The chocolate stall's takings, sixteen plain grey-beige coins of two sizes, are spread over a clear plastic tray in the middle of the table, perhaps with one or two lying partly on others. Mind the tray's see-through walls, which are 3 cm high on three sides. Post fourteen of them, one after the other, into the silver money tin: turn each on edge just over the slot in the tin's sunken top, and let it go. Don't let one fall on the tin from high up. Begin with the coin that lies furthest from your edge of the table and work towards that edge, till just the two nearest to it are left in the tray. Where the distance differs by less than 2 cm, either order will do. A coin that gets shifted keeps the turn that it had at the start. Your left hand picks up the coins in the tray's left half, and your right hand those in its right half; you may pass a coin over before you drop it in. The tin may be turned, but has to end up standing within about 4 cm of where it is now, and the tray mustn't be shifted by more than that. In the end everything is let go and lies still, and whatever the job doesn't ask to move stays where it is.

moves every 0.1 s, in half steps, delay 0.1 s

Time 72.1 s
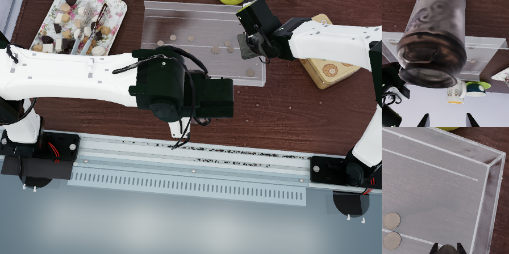C573 R545692371499582557593480531017 L492653325512583555402518495035

R491368398503402421500 L424512543437402426500
R491380402502396415500 L452532543434398422500
R482382415502392415500 L482540546434398416500
R473380422505388419500 L501540554438396411500
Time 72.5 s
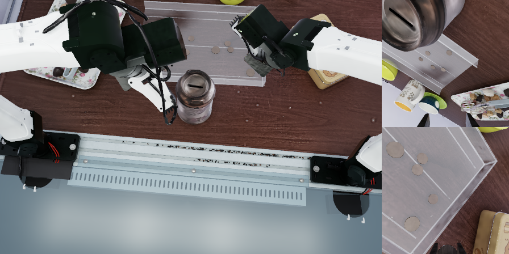C573 R547679354507584553552451570017 L477657335515591538426536443035

R463382429505386421500 L522544568439396407500
R460388433505386421500 L539548577441398403500
R452396438505388423500 L560554589445408405500
R446402443505390425500 L576556599449416404500
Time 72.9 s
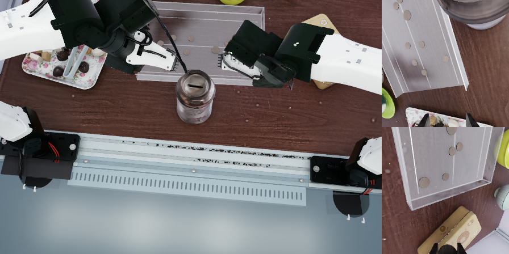C573 R544666342512582555485446583017 L474668346530592526482532407035

R439414449505394427500 L592550606457430410500
R431426454505400427500 L603556609462442417500
R424440461505406429500 L602554603471458430500
R418444463506412433500 L597546595478470438500
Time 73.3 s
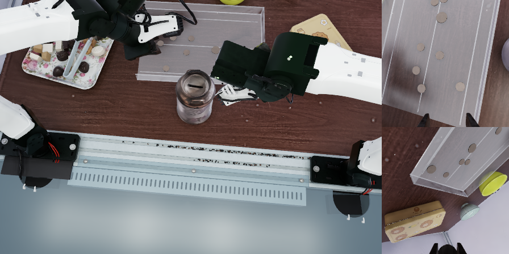C573 R537657334514578561430464562017 L483682361549584522524512404035

R413448468505420441500 L588534586487480449500
R407452472505426447500 L580528579494486458500
R403460477506438455500 L573518572501492466500
R404468479507446463500 L571506572505496471500
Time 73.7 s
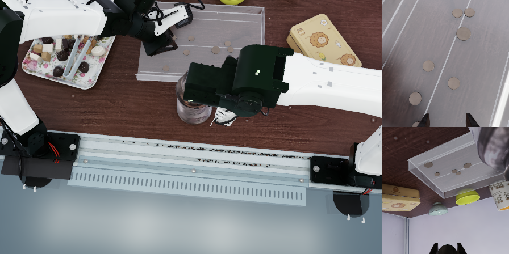C573 R526653329515574566406491532017 L491694371557580520534499406035

R406478483506460477500 L564500566508498473500
R412484486505470487500 L556504561508498477500
R419488489504480498500 L545506548508500481500
R421492491505486506500 L538508541506500483500
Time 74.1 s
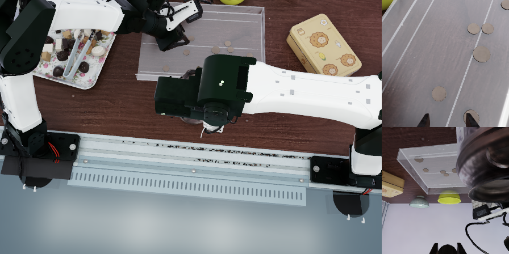C573 R515654328516571568402505517017 L498700378560577521536498407035

R427498491503490510500 L531504535506500483500
R431502488503492512500 L529498531508500483500
R439502488503492512500 L523492526506500483500
R445502487503494514500 L520486522507500485500
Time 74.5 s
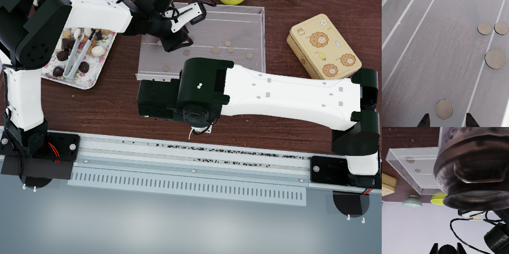C573 R509657329516571569401508515017 L500704380560577522536498407035

R453504488503494514500 L518482520507500485500
R455504488503494516500 L516482519507502485500
R457506490504494518500 L514482517505502487500
R459512490504494518500 L512482517505502487500
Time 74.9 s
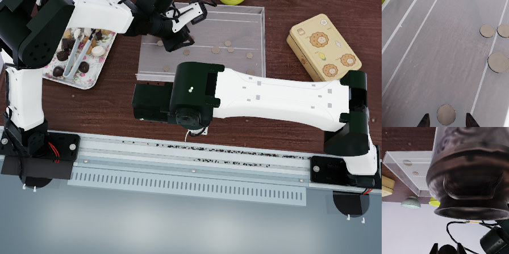C573 R508659328516571569401508515017 L501704380561576522536499407035

R463516487503494516500 L511482515505500487500
R463512487504494518500 L511482515505500487500
R461504488504496520500 L511484515505500489500
R461500490504496520500 L509488509503500492500
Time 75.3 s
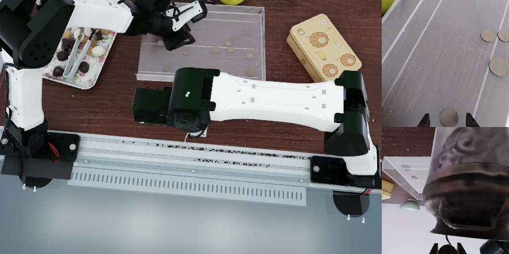C573 R508664328517571569402510514017 L502703382563574523536499407035

R463494489504496520500 L504492504
R465496489504496518500 L502496502
R467492487504496518500
R465488487504496518500
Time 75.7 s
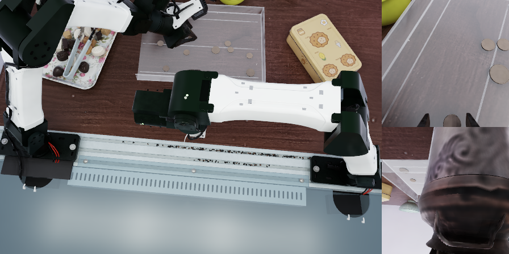C573 R507665329517571569401509514017 L503702383565572524536499407035

R467486487504496518500 L498502498
R467486487504496518500 L498502498
R467486487504496518500 L498502498
R467486487504494518500 L498504498
R471486489503496516500 L498502498
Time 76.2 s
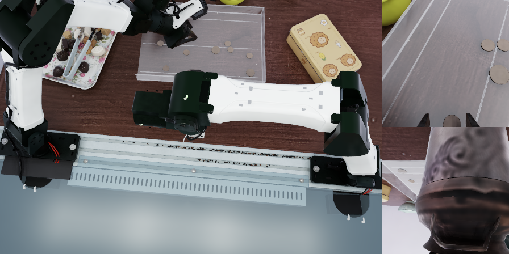C573 R506666328514571569401507513017 L503702383565572524536499407035

R479486494503498512500 L498502498
R490486501501500510500 L498502498
R494486505501500506500 L498502498
R496486504 L498502498
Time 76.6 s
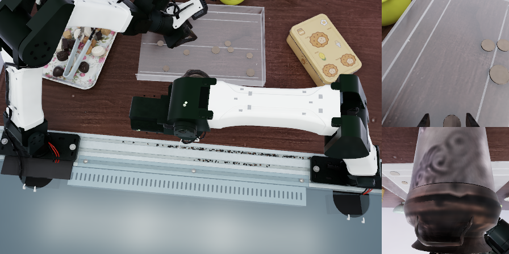C573 R503666327511571570401503512017 L503702383565572524536499407035

R500486504 L498502498
R500488502 L498502498
R500488502 L498502498
R500490502 L498502498
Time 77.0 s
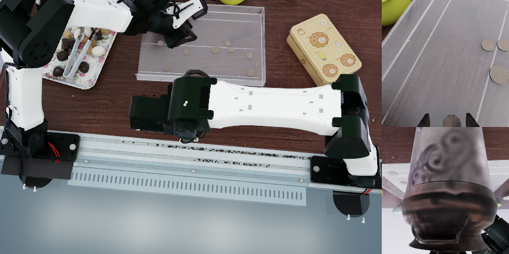C573 R503665327510571570401502512017 L503702383565572524536499407035

R502494502 L498502498
L498502498
L498502498
R502504500
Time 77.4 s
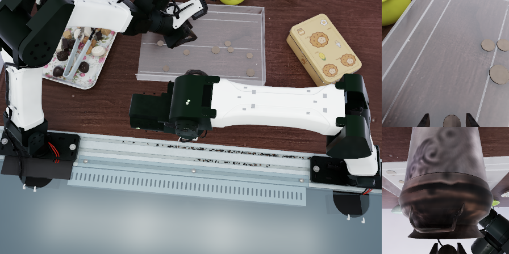C573 R503663327509571570401501512017 L503702383565572524536499407035

R502504500
R502504500
R502504500
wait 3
R500502500500500500518 L499504492
R500502500500500500518 L501508486
R500502500500500500514 L501508486
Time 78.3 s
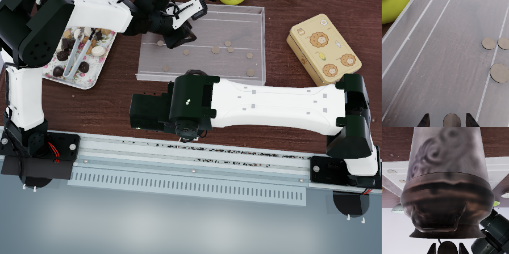C573 R503663327509571570401501511034 L502703382564573524536498407035

L502504496
L508502499
L508508499
L508510499
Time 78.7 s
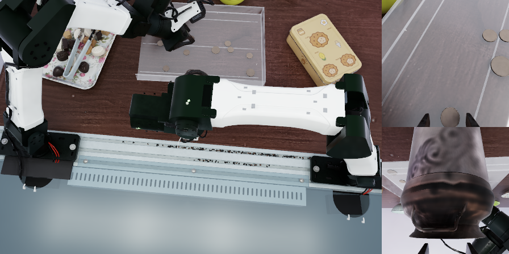C573 R503663327509571570401501511035 L501704382564573524537498407035

L506508499
L506506497
L506506497
L506506497
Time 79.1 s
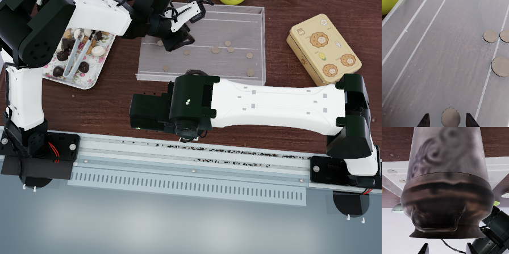C573 R503663327509571570401501511035 L501704382564573524537499407035

L506506497
L506506497
L506506497
L506506497
L504506498
L502506496
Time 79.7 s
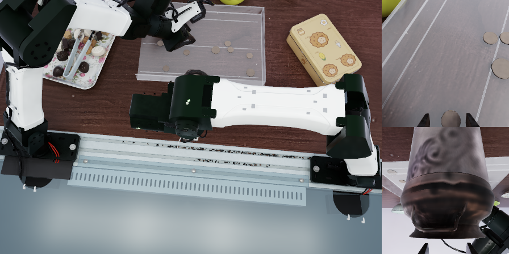C573 R503663327509571570401501511035 L502704382565572525537499407035

L500504496
L498506496
L498506496
L498506496
L498504496
L498504496
L498504496
L498504496
L498504496
L498504498
L498504498
L498504496
L498504496
L498504498
L498504498
L498504498
L500504498
R504490496 L500504498498502502495
R507480493 L498504498498502502495
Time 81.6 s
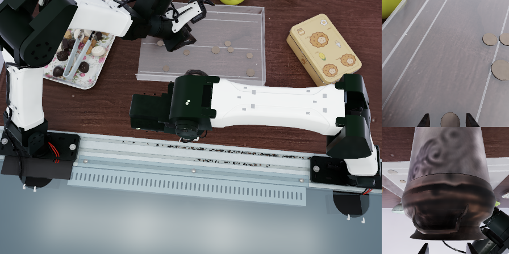C573 R503664327509571570401502511035 L502704382565571525537499407034

R525456486500498502500 L498504498498502502492
R540432478498498504500 L500502496498502502492
R571418467494504517500 L498492496498502502492
R592418457490510525500 L498482496498502502492
